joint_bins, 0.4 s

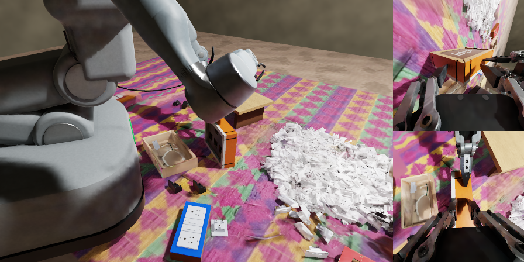R joints -27 62 -38 90 4 -38 -47, 382 60 167, 1 50 -87, 100 0 1, 24. L joints -10 -45 104 -74 -129 26 29, 393 129 141, 0 -74 -67, -1 -67 74, 75. Camera -5 -793 663, 28 81 -51, 95 -32 0

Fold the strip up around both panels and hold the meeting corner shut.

128 128 128 128 128 128 128 59 123 126 134 124 122 126 117 150
